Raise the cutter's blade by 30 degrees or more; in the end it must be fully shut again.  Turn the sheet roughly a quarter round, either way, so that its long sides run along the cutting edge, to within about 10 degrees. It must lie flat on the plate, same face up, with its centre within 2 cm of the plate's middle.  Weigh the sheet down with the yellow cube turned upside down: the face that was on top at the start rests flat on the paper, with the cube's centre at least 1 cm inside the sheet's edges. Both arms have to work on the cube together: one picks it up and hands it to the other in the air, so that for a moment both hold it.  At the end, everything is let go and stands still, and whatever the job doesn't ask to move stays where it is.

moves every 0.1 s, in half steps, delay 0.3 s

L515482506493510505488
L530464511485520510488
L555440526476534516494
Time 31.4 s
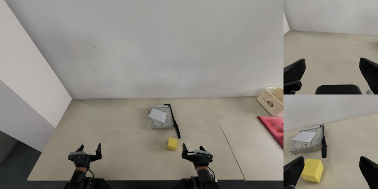C546 R570686319502535594598518492100 L419681319498531595600494504099

L572428535473544520500
L589430549471550521500
L598436555471552523500
L607450560473554520500
L615460563473558520500
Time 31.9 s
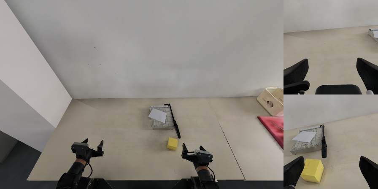C546 R570686319502535594598518492100 L427671323512544589599504485088

L629474563477560518500
L640482563478562518500
L647498558480560517500
L650508553482560515500
L653524543484560513500
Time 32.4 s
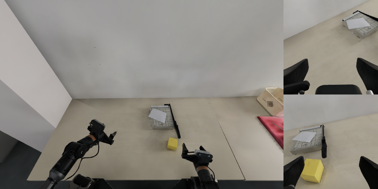C546 R570686319502535594598518492100 L449662336535563569583512446088

L655530532485560510500
L655540522487558508500
L656548512487558506500
L652558500489556506500
L649564493490554504500
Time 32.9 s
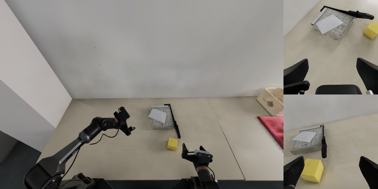C546 R570686319502535594598518492100 L477666347549575544556511418088

L645570481490554502500
L641574472490552500500
L635580460489552498500
L632584451491552497500
L624588442491550495500
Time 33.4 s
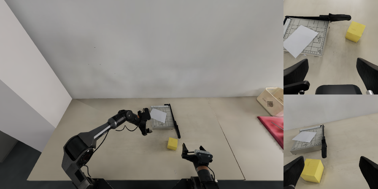C546 R570686319502535594598518492100 L510681349557581514517505402088

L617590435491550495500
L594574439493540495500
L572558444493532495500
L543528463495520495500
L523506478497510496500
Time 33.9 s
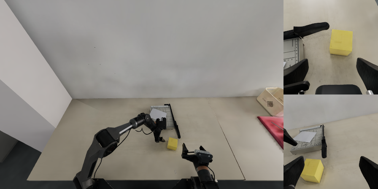C546 R570686319502535594598518492100 L533699342559580492486501401088

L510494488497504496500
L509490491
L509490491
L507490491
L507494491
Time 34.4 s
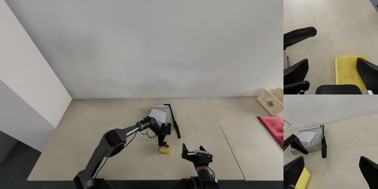C546 R570686319502535594598518492100 L541708336558579483473499404088

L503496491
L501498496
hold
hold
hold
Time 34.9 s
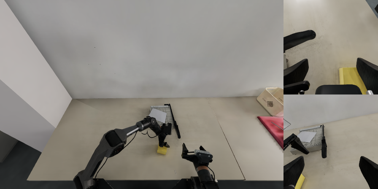C546 R570686319502535594598518492100 L542707335559579481472498404088

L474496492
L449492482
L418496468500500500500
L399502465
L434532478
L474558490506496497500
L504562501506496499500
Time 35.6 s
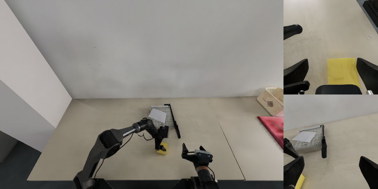C546 R570686319502535594598518492100 L535706329557579477469495405088

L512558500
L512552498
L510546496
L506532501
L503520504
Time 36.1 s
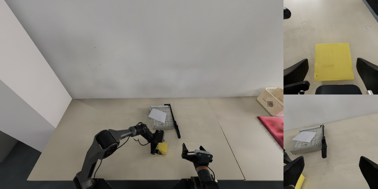C546 R570686319502535594598518492100 L529715326559578480470498405088

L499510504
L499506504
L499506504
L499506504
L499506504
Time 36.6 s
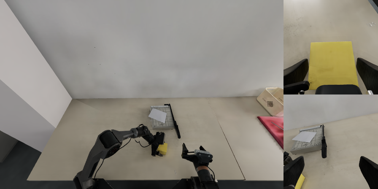C546 R570686319502535594598518492100 L530719325559578480470498405088

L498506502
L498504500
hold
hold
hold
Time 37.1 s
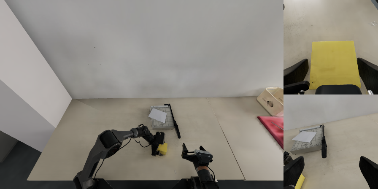C546 R570686319502535594598518492100 L530719325559578481471498404088

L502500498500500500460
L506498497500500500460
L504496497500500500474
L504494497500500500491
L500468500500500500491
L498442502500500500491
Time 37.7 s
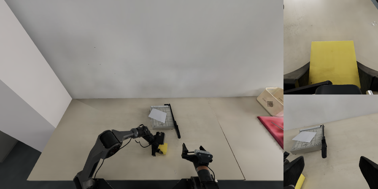C546 R570686319502535594598518492100 L530720325559578481471499404057

L497400509496496499490
L498366512491492497490
L493374530477472498490
L487394545465454499490
L485434547466452501490
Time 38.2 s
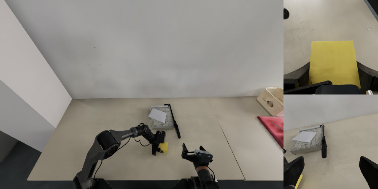C546 R570686319502535594598518492100 L530712325558579480472497404057

L486460541470460501490
L492476524482478501490
L496480513492490499490
L499482506
L499486504
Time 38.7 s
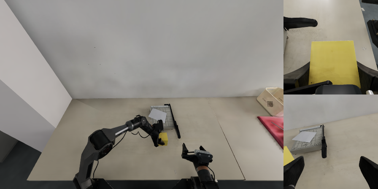C546 R570686319502535594598518492100 L529697332563576482498478402057

L499486504
L499486504
L499488504
L498490502
L498492502
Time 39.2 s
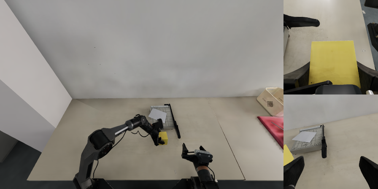C546 R570686319502535594598518492100 L529696333563575482501476403057

L498494502
hold
hold
hold
hold
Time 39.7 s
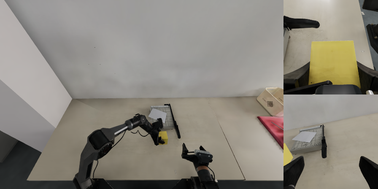C546 R570686319502535594598518492100 L529695333564575482501476403057

R499492504494500499460 L498498512490488500490
R497482507488498498460 L496496525480476499490
R496476515477496496465 L492494542465458499490
R496472523469496495484 L492496552455446499490
R493478532465494493495 L491500556447440498490
R492482538464494491500 L489502556443438497490
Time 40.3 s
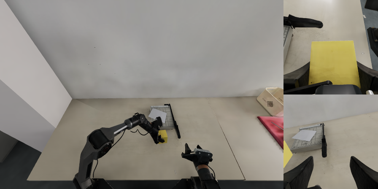C546 R570685319501539592598517491060 L528694336565574483508471405057

R491490544464492491500 L487502557442438495490
R490494550464492491500 L485500559442438495490
R489504556464492491500 L483500559440440493490
R487510559463492494500 L483498559440442491490
R485520561463490494500 L481498560440442491490
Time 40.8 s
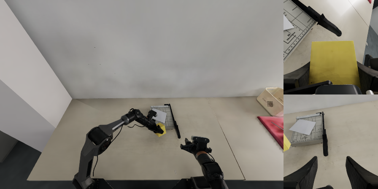C546 R568681326500561579599511492050 L526691348573568488543442431057

R482526564463490494500 L479500560440444489490
R482536564465490495500 L477498560440444489490
R481544562467492495500 L473498561439444487490
R483554557469492495500 L471498561439446485490
R484558553471492496500 L471498561437446484490
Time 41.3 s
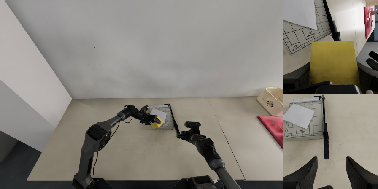C546 R566684339499580560600505495050 L521689361579561495559421482057

R487564545475492498500 L467496562436448482490
R488570538479494497500 L467496562436448482490
R490568528486496498500 L463496561438450479490
R492562524492496499500 L461496561438450477490
R495552517 L459496561437452475490
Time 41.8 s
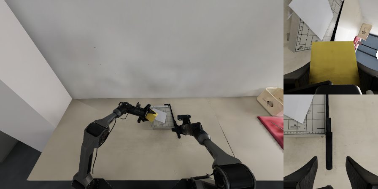C546 R562697349499591541600501500050 L514687374585552505547420538057

R496546513 L457494561435452474490
R497540507 L455494560437454472490
R498536502 L453494560437454472490
R498530500 L449494559436456470490
R500528500 L447494559436456468490
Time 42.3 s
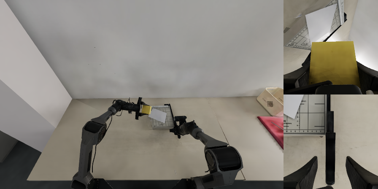C546 R562707352499594535600501502050 L506684387588545515518438576057

R500528500 L444492557436458464490
R500526502 L442492558436458464490
R500520500 L451494546446466468490
R500512500 L459498537457474472490
R500506500 L479504520473486482490
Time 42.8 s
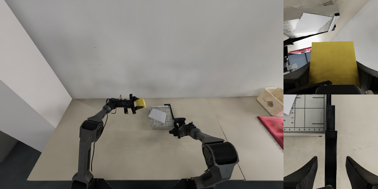C546 R561713353498594535600501502050 L495681399589536528480476595057

R500506498 L493508509484494490490
R502506498 L502510502493498495490
R502506498 L504510499
R500504500 L504510499
L504512499
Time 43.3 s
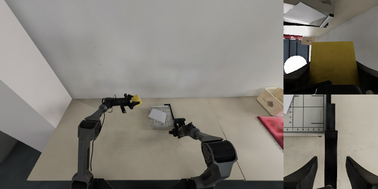C546 R561715353498593535600501502050 L486679407588530536461505592057

L504512499
L504510497
L504506497
L502502498
L502502498
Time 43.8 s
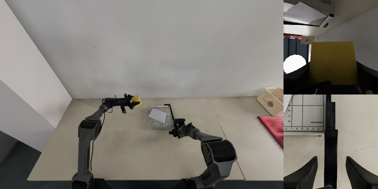C546 R561716353498594535600501502050 L486680407588529536460506592057

L502502498
L502502498
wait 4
R498498500500500500461
R496496501500500500461
R496494501500500500476
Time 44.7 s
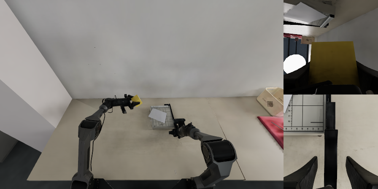C546 R561716353498594535600501502050 L486680407589529536460507592057

R500492500500500500494
R501468504500500500494
R499442508500500500494
R499404518502500500504
R498372529
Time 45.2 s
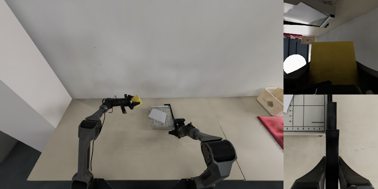C546 R561716353498594535600501502018 L486680407589529536460507592057

R497354543506498501500
R497346555509500503500
R495344570511500502500
R495340584517500503500
R495362582519500503500
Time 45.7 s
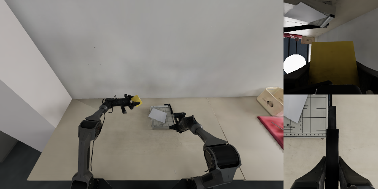C546 R561701355500596529600499503018 L486680407589529536461507592057

R494384578519500505500
R496416561521500505500
R494434550523502504500
R495446543525502504500
R494448541525502504500
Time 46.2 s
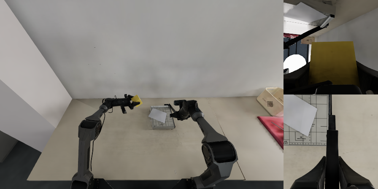C546 R561682365500597524600499504018 L486680407589529536461507592057

R494450539525502504500
R494452537525500504500
R495458533523500504500
R495464529519500505500
R495474521515500504500
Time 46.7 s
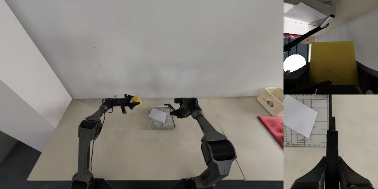C546 R561680366500597525600499503018 L486680407589529536461507592057

R497486509508500501500
hold
hold
R499504494
R501504494
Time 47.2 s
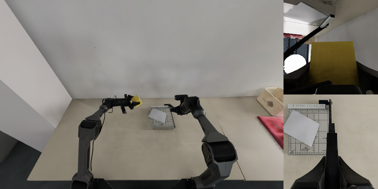C546 R560675371498594534600501502018 L486680407589529536461507592057

R501504494
R501504494
R499504494
R501504494
R501504494
R499504494
R501526478496498501506
R500546462
R502582439
R503616418489498498500
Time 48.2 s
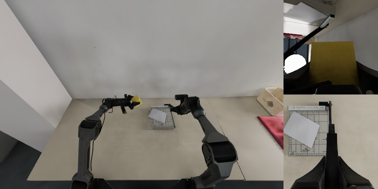C546 R560675372498593536600501502018 L486680407589529536461507592057

R502644413483498497500
R504666408477500498500
R503674417471500496500
R502670433475498496500
R501640453481498497500
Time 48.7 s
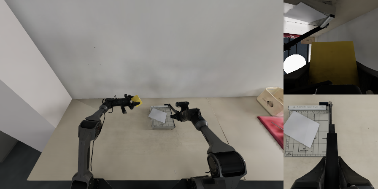C546 R561684365497588547600502502018 L486680407589529536461507592057

R501618467486498498500
R502594477488498498500
R501580484488498498500
R502574488489498498500
R502570488489498498500
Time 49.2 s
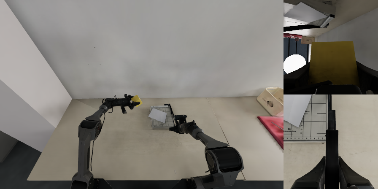C546 R561707355498591541600502501018 L486680407589529536461507592057

R502556489491500497500
R503540491491500497500
R503532491491498497500
R503528493491498497500
R503528491491498497500
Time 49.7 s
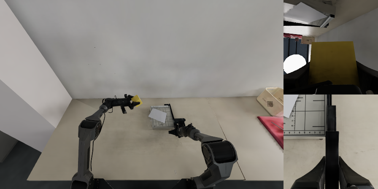C546 R561715354498592540600502501018 L486680407589529536461507592057

R503526493491498497500
R503526493491498497500
R503526491491498497500
R503522493494498499500
R503518493494498499500
R501516494
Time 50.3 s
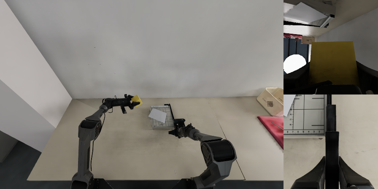C546 R561716354498592539600502501018 L486680407589529536461507592057

R501516494
R501516494
R501516494
R501516494
R503516493
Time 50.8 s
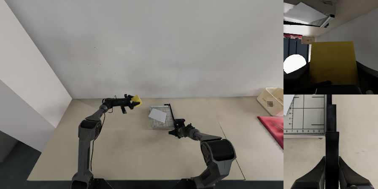C546 R561717354498592539600502502018 L486680407589529536461507592057

R503516493
R501516494
R501516494
R501516494
R501508496493500497540
R500498500491500497540
R503476491488502498540
R506462477484504499525
R501438484480508499511
R492420499478512501500
R474436528478520501500
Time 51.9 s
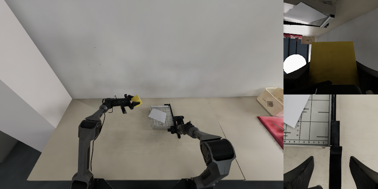C546 R559712359497590543600501505068 L486680407589529536461507592057

R461460547476528502500
R449496561476534502500
R449524563473538498500
R445540561477542496500
R443546560481544493500
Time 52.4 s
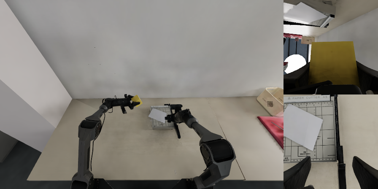C546 R553694372499591542600503497075 L486680407589529536461507592057

R438552556485546492500
R435556551489550492500
R448556532491546491500
R466552514491540491500
R493540493489528492500
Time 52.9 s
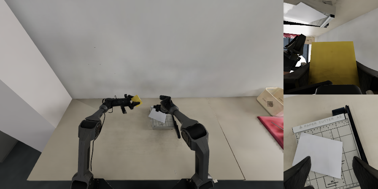C546 R537697391506592540597504476075 L486680407589529536461507592057

R517530481486520490500
R528524473486514490500
R530522473486512490500
R528524471484510490500
R528524471484510490500
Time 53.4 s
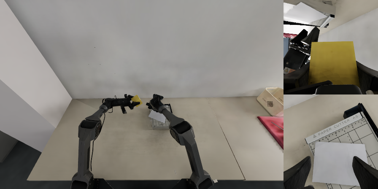C546 R525702400513590541591505459075 L486680407589529536461507592057

R524522474487508492500
R517516481491506495500
R511510490493502497500
R507506495
R504502499
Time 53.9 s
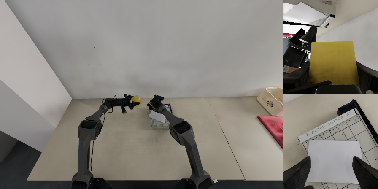C546 R527704397517592536589501455075 L486680407589529536461507592057

hold
hold
hold
hold
hold
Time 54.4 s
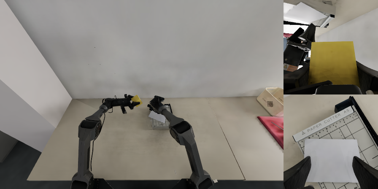C546 R528705396519592534589499454075 L486680407589529536461507592057

hold
R500512500497500505500
R500524500493502507500
R500538498489502510500
R500544498485502510500
R498538498487502510500
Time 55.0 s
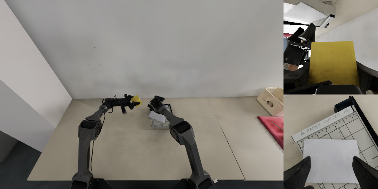C546 R529706396518593533589499454075 L486680407589529536461507592057

R496532499489502510500
R496524499493500507500
R496520499493500507500
R496512501497500505500
R498508498
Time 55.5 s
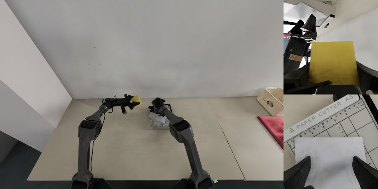C546 R529714396513596525588500453075 L486680407589529536461507592057

R497508496
R497508496
R497508496
R499508496
R499508496
R497508496
R499506496
R499506496
R499506496
R499506496
R500506498
R500504498
R500504498
R500504498
R500504498
R500504498
R500504498
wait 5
R500504498496488501500
R500502498494476503500
R500502498492456503500
R499504496492442503500
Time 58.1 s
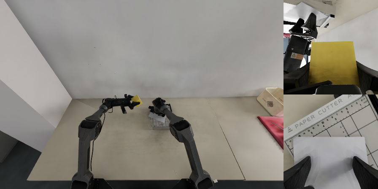C546 R529715396511597524588502453075 L486680407589529536461507592057

R499504494492434501500
R501504494492432499500
R501504496491432497500
R501504496493432497500
R503504495495432497500
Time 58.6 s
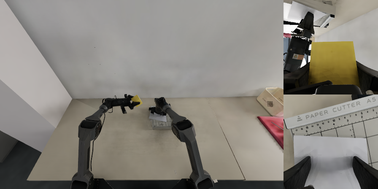C546 R529715396501598521598503482075 L486680407589529536461507592057

R504504497495432497500
R505504495497432496500
R505504495497432496500
R505504495500432498500
R505504495500430498500
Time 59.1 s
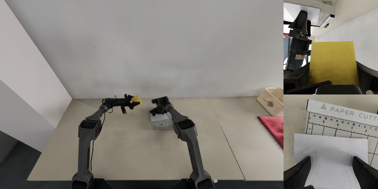C546 R528715395492598517596503527075 L486680407589529536461507592057

R507504493500430498500
R507504493500432498500
R507504495502442500500
R507504495502452500500
R508504497500470498500
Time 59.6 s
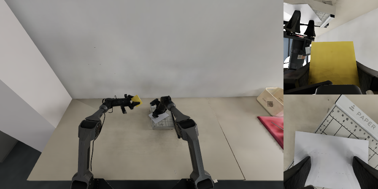C546 R528715394485598512574503567075 L486680407589529536461507592057

R508504497498484498500
R508504497497492496500
R510502496497494496500
R510502496497496496500
R510502496497496496500
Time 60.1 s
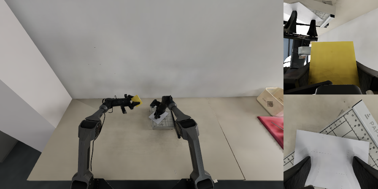C546 R528715394481598510557503582075 L486680407589529536461507592057

R508502497
R508502497
R506502499
R506502499
R506502499
